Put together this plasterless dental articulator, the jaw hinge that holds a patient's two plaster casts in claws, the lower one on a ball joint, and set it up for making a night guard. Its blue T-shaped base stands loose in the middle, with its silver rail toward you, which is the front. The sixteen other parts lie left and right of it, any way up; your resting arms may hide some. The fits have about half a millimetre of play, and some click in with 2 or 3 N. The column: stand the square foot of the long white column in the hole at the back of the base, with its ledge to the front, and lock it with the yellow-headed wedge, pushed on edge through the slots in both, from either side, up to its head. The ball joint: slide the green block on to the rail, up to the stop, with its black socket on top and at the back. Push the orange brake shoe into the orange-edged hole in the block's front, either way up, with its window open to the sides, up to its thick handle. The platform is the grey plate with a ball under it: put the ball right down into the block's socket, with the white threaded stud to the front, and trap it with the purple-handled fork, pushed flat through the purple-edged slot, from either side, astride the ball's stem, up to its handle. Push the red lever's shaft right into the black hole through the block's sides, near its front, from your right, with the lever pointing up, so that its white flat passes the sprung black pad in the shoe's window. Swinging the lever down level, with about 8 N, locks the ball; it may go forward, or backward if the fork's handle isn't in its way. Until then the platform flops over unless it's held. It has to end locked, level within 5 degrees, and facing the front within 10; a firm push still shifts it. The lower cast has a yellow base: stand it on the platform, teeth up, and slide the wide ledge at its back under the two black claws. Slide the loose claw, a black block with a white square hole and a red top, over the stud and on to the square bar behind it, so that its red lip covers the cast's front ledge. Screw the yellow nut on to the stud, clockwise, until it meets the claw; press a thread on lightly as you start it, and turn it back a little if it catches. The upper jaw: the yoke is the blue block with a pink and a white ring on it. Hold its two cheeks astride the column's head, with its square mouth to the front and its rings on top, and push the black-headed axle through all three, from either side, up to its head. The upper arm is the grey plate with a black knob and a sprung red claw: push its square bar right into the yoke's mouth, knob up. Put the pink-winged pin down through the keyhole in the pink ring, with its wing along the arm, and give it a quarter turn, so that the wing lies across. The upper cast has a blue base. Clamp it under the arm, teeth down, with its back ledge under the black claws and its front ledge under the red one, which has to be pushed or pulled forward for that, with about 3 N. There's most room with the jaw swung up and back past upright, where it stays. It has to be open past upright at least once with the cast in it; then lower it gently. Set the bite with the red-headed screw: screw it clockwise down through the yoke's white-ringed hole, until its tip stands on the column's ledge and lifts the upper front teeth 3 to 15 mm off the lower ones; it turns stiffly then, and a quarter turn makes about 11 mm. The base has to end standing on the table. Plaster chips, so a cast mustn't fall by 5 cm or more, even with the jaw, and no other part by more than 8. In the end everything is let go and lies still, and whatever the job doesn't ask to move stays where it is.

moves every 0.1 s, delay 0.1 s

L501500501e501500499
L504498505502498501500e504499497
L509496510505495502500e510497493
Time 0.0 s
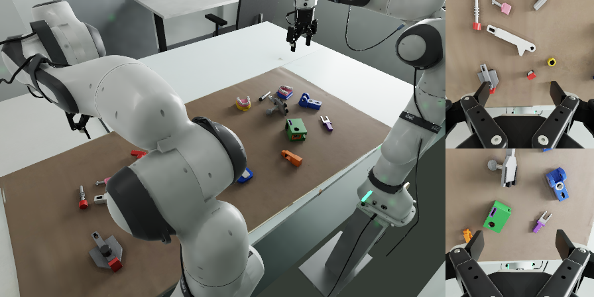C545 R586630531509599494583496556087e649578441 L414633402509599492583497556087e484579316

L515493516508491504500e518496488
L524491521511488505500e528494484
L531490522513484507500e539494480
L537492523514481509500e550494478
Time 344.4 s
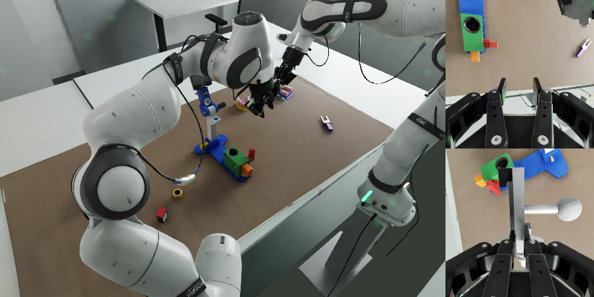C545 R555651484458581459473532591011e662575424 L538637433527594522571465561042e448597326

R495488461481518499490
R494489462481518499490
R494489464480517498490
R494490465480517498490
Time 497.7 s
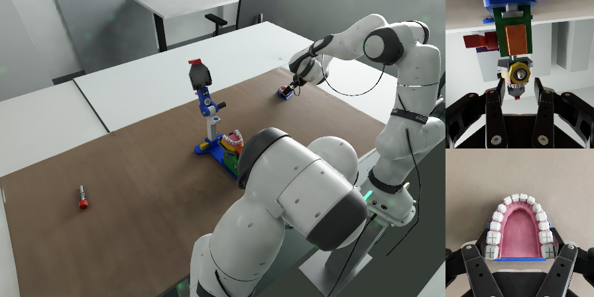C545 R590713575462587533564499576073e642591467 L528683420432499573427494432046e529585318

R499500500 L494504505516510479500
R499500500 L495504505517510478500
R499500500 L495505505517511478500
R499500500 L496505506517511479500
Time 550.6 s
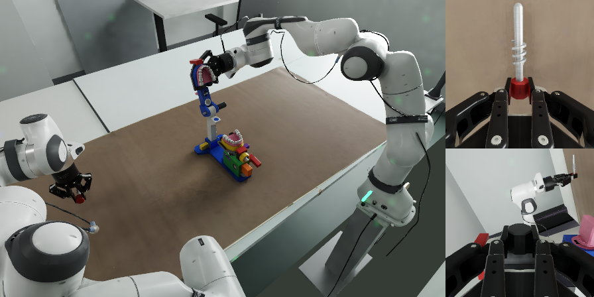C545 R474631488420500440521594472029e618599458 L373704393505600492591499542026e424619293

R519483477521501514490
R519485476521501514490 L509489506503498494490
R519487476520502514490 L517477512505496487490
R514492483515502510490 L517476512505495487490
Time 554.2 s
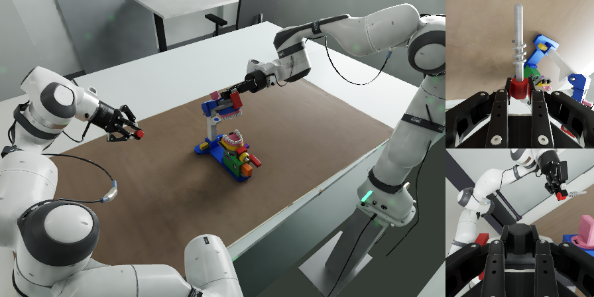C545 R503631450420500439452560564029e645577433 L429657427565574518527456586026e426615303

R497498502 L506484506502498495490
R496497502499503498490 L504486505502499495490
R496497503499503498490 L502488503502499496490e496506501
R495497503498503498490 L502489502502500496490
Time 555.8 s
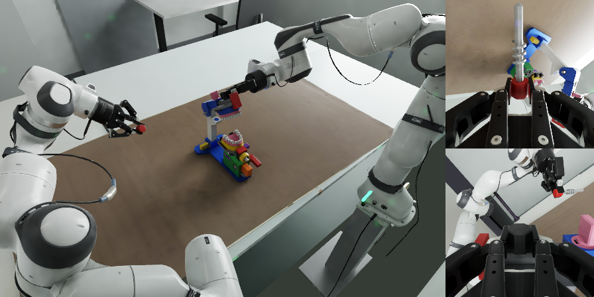C545 R502631450419501441454560565029e646577432 L431652429569569520522453585026e425618304

hold
L498501499
L498501499
L498502499
L498502499
L498502499
L498502499
L498502499
L498502499
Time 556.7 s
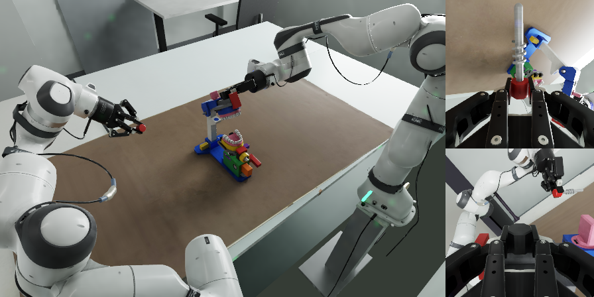C545 R502631450419501441454560565029e646577432 L431652429569569520522453585026e425618304

L499502499
hold
hold
hold
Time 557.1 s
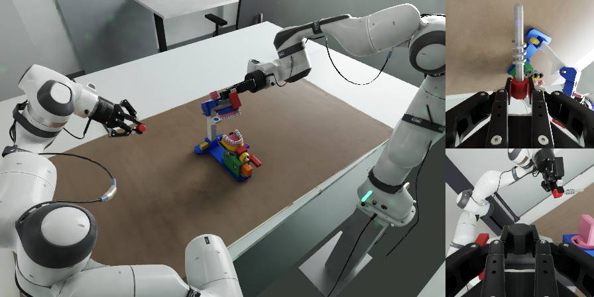C545 R502631450419501441453560565029e646577432 L431652429568570520523453585026e425617304

hold
hold
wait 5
R505506494506500504490
R510513488512500509490
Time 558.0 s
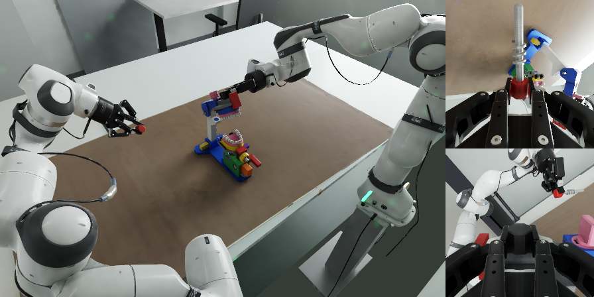C545 R502631450419501441453559565029e646577432 L431652429568571520523454586026e425617304

R512517485514500510490 L512492507499497496490
R514517484514501511490 L523484514498495493490
R513517486513502510490 L533476521497493489490
R511512490509503507490 L529478519499494491490
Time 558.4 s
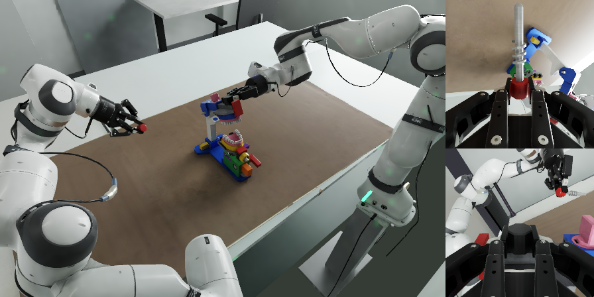C545 R504636447421502439446544572029e646577432 L433651430569569520520455587026e425617304

R509512491508503507490 L532476522499494490490
R509513491508504508490 L534474523498493488490
R510515490510504509490 L537470525498492486490
R508512492507504507490 L529476520498494488490
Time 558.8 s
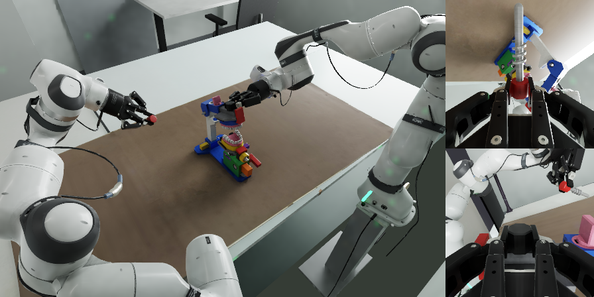C545 R506640444421502439442532575029e647577431 L442645435573564523511456589026e426616306

R507510493505504506490 L530476521498494488490
R506508494504504505490 L532474523498493487490
R506508494505504506490 L537470526497492485490
R506506495503504504490 L530476520498494488490
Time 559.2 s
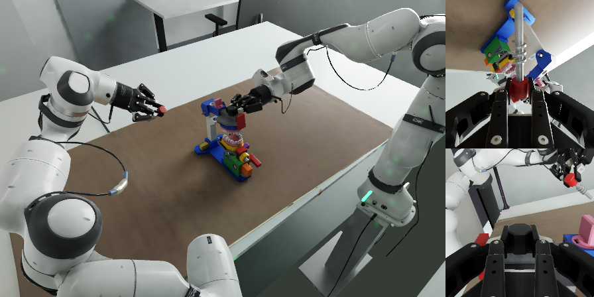C545 R507643442421502439441521578029e647577431 L451640440578558525501459591026e426616308

R505504496502504503490 L531476521497494487490
R504503497501504503490 L532474522497494485490
R504502497501504503490 L536470525496493483490
R503501497501504503490 L528476520497494487490
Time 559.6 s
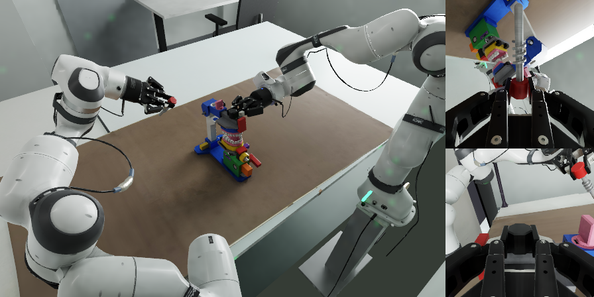C545 R508645441421502439440516578029e647577431 L460634446582550527492463593026e427616311

R503501497500504503490 L530475521497494486490
R503500498500504502490 L532473523496494484490
R503500498500504502490 L535471525495493482490
R502499498499503502490 L539471527494493479490
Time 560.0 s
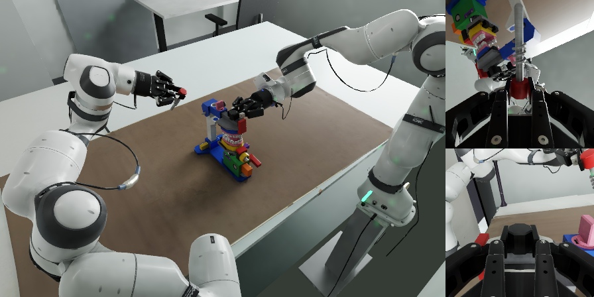C545 R509646441421502439440514579029e647577431 L469629451586542530483469593026e427616314

R502499498499503502490 L541472528493493478490
R502498498499503501490 L535475524494494479490
R502498498499503501490 L531478522494494478490
R502498498499503501490 L527480521494495477490
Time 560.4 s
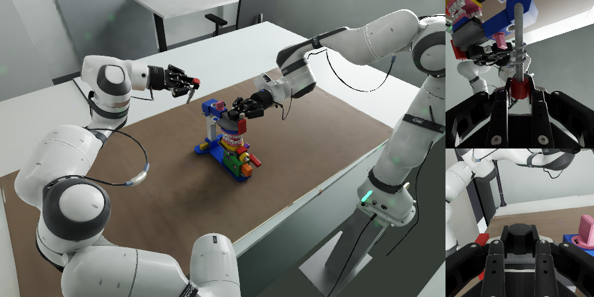C545 R509647441420502440440513579029e647577431 L480623458589531533473479594026e428616318

R502498499 L523482519494495478490
R503498500 L520485517494496477490
R503498501 L516486515494497478490
R502498501 L513488513495497479490
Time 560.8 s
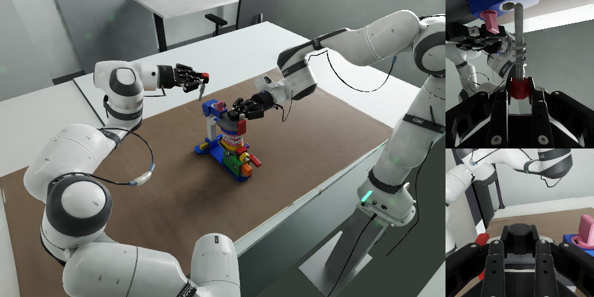C545 R509647440419501441442513580029e647577430 L488621463591521535466490594026e428617321

R501498501 L510488512496498481490e488529511
L507489510497498484490e489526509
L505489509497499483490
L505490509497498481490
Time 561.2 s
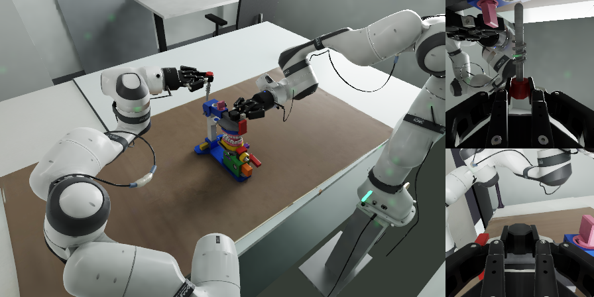C545 R509646440419501442442513581029e648576429 L491621465592514536464497593026e426621322

L505491509496498480490
L506493509495498479490
L504493507496499483490
L502492507498499486490
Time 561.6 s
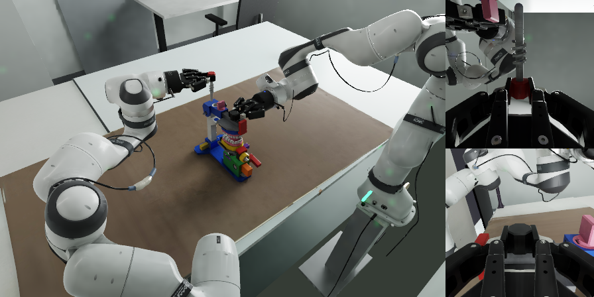C545 R509646440419501442442513581029e648576429 L493622466593504537463506593026e424625323

L499490506499499489490
L498489506500499491490
L498489506500499492490
L499489506500499493490
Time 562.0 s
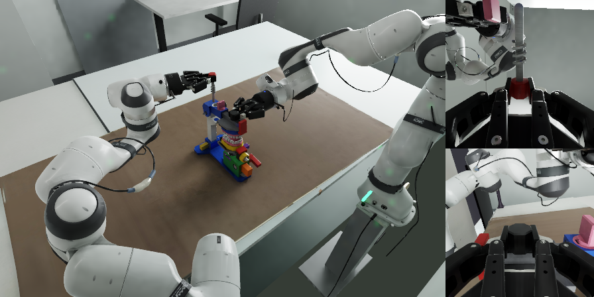C545 R509646440419501442442513581029e648576429 L493622466593500537463509593026e423628324

L499490505500499494490
L499492503500500495490
L499494502500500497490
L498497501
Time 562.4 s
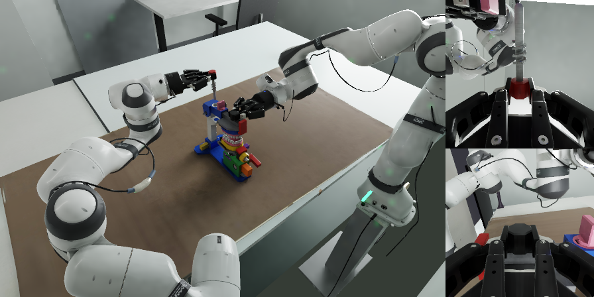C545 R509646440419501442442513581029e648576429 L493620467593496538463511592026e423629325

L498498501
L499499501
hold
hold
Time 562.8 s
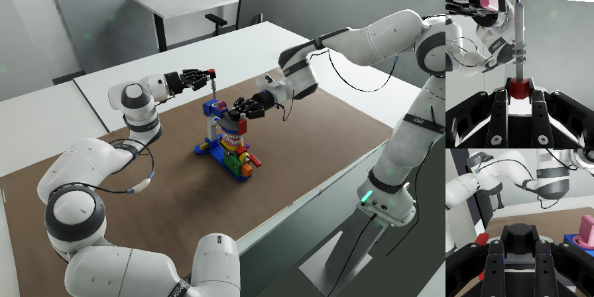C545 R509646440419501442442513581029e648576429 L493619468592494538463512592026e422631325

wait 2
L500502500
L500502500
L500502500
L500502500
L501507500
L501512500
L502516499
L502519499500500503490
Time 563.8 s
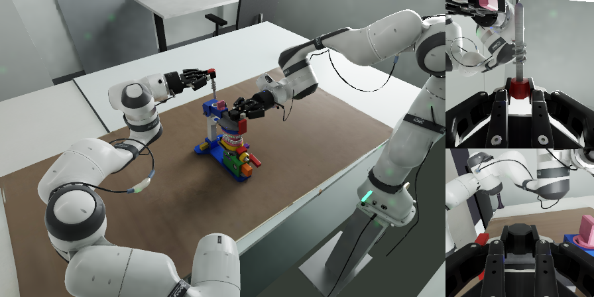C545 R509646440419501442442513581029e648576429 L493620468592494538463512592026e423631325

L503518498
L503516497501501503490
L504515496502501503490
L504515495502501503490
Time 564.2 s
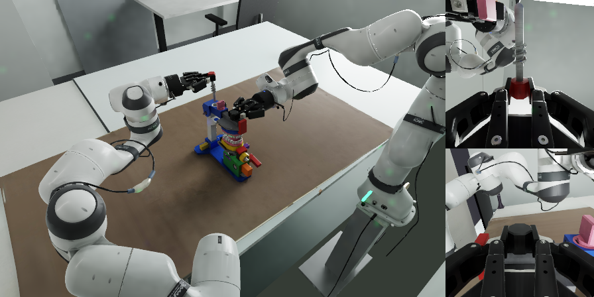C545 R509646440419501442442513581029e648576429 L493623469592495538463514592026e423631326

L504515495503501503490
L504515494503501503490
L504516494503501503490
L504518494503500502490
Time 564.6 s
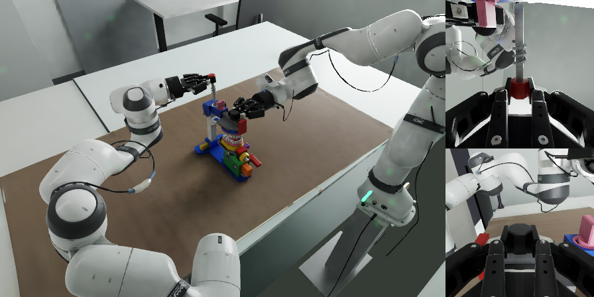C545 R509646440419501442442513581029e648576429 L493625469592495538463514592026e422631326

L504519493503500502490
L504520493503500502490
L503515493503500502490
L502514493504500501490
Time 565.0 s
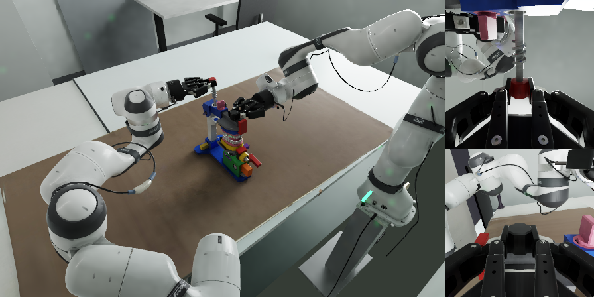C545 R509646440419501442442513581029e648576429 L494629468593496537463514592026e422632326

L502514493504500501490
L502514493504500501490
L502513493504500501490
L502512493504500501490
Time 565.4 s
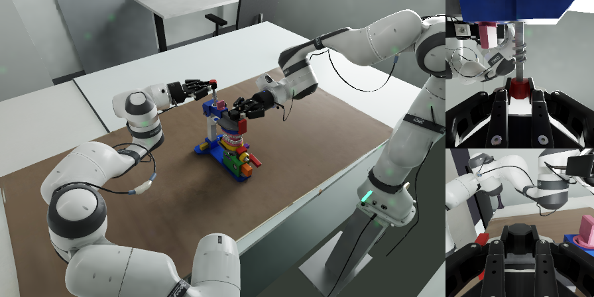C545 R509646440419501442442513581029e648576430 L494631468593497537463514592026e422632326

L502511493504500500490
L502512493504500500490
L501510493504500500490
L501508493504500500490
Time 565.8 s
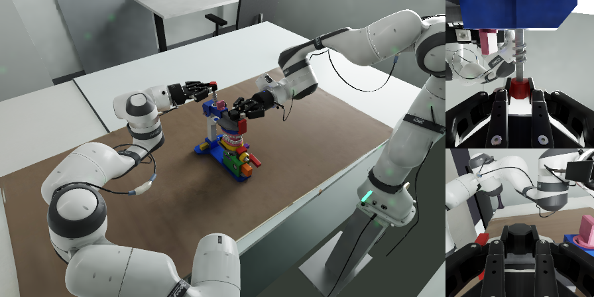C545 R509646440419501442442513581029e648577430 L494633468593497537464514592026e422632326

L501506494504500500490
L501506494504500500490
L501506494504500500490
L501505494503500500490
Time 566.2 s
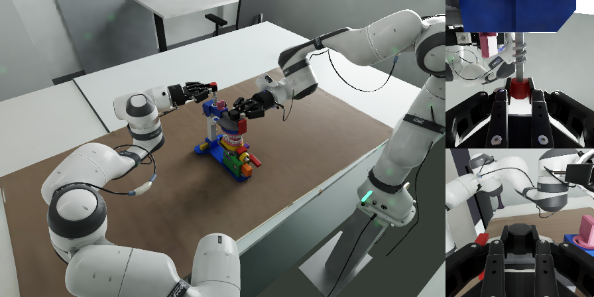C545 R509646440419501442442513581029e648577430 L494634468593497537464513592026e422633326

L500503495
L500500496
L500497498
L501496500
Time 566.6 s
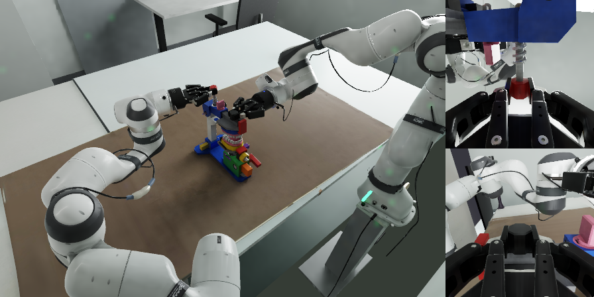C545 R509646440419501442442513581029e648577430 L494635466593496537464511592026e421635324

L501498501
hold
hold
L500502501
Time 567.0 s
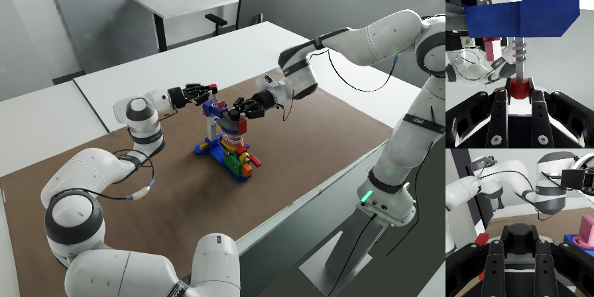C545 R509646440419501442442513581029e648577430 L494634466593495537464511593026e421636324

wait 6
L500503501
L501503501
L501504501
L501504500
L501504500
L501504500
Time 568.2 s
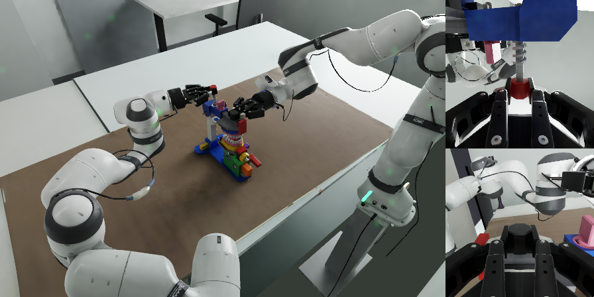C545 R509646440419501442442513581029e648577430 L494635466593496537464511592026e421636324

L502504500
L502504499
L502505499
L502505500
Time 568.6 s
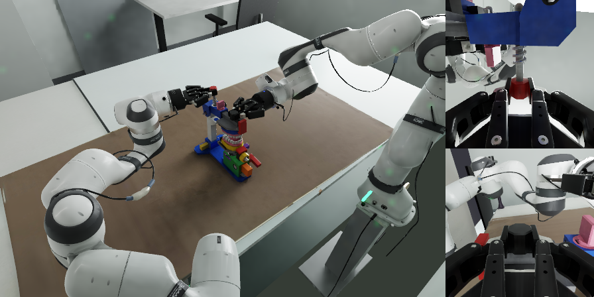C545 R509646440419501442442513581029e648577430 L494636466593496537464512592026e421636324

L501504500
L501504500
L501504500
L501504499
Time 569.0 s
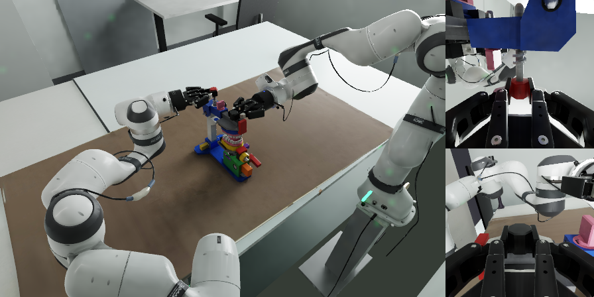C545 R509646440419501442442513580029e648577430 L494637466593496537464512592026e421636324

L501504499
L501504499
L501503499
hold
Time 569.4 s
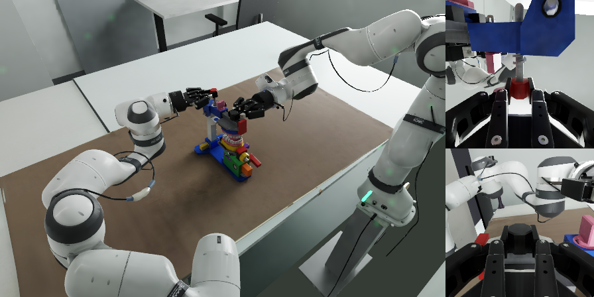C545 R509646440419501441442513580029e648577430 L494639466593497537464513592026e421636324

hold
hold
hold
hold
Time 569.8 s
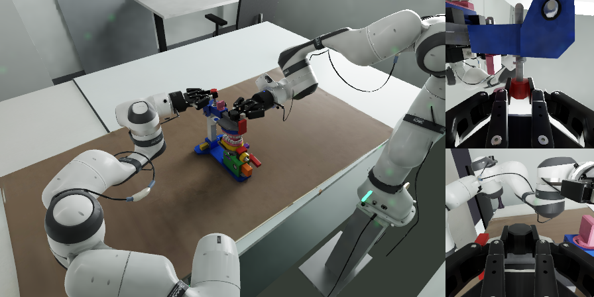C545 R509646440419501441442513580029e648577430 L495639466593497537464512592026e421636324

hold
hold
hold
hold
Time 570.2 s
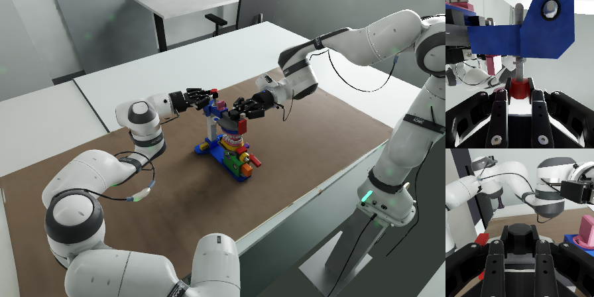C545 R509646440419501442442513580029e648577430 L495639466593497537464511592026e420636324

L499499500500500499524
L499499500500500499524
L499499500500500499524
L499499500500500499516
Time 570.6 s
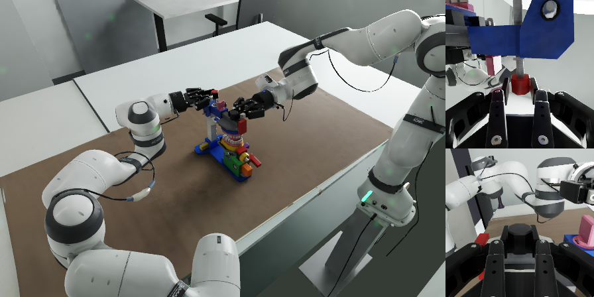C545 R509646440419501442442513580029e648577430 L495639466593497537464511592040e420636324

hold
hold
hold
hold
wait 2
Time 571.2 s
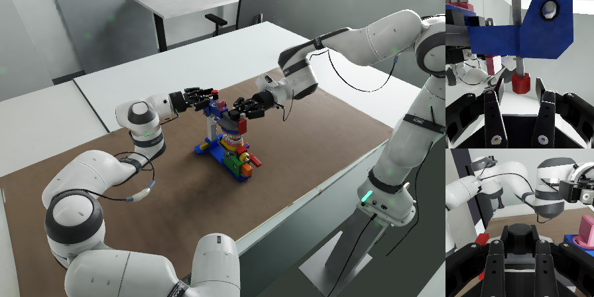C545 R509646440419501442442513580029e648577430 L494639466593497537463511592050e420636324

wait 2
L501499500496501508500
L500499500493502516500
L500499500490503523500
L499499501487503529500
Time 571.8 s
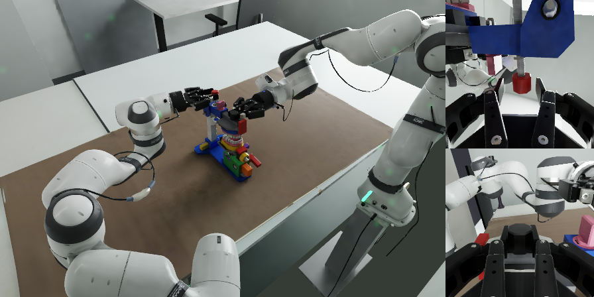C545 R509646440419501442442513580029e648577430 L495639466593500536464511593050e421634324

L498499503485503532500
L499500504485503534500
L499501505485502534500
L497503507486502533500
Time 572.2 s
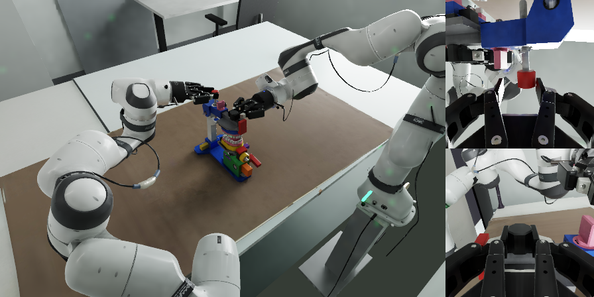C545 R509646440419501442442513580029e648577430 L495637464592525531466511593050e428620325

L495503507486502533500
L494503506487502532500
L493500506487501532500
L493498505487501531500
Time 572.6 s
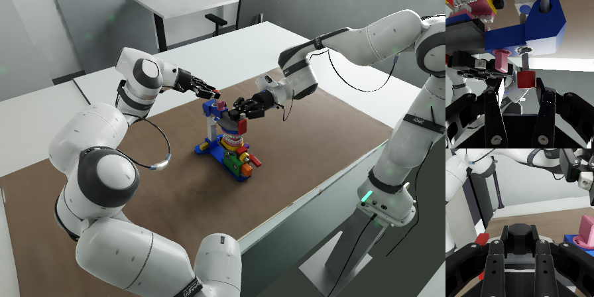C545 R509646440419501442442513580029e648577430 L496638465582553523467511594050e439608330

L492497504487500531500
L491495504488500531500
L491494503489500531500
L491492503489500531500
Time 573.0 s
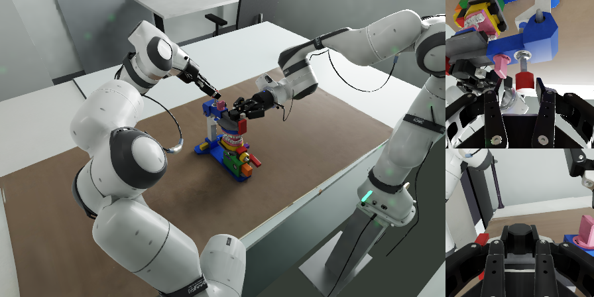C545 R509646440419501442442513580029e648577430 L497640465565575513467512594050e450602338

L491491502489500531500
L491489502489500530500
L491488502490500529500
L491487501490500529500
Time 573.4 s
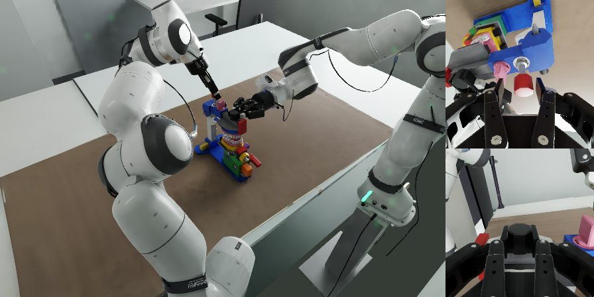C545 R509646440419501442442513580029e648577430 L496641466545589503468513594050e460600346

L491487501491499528500
L492487501491499528500
L494487502494498519500
L496488503497496510500
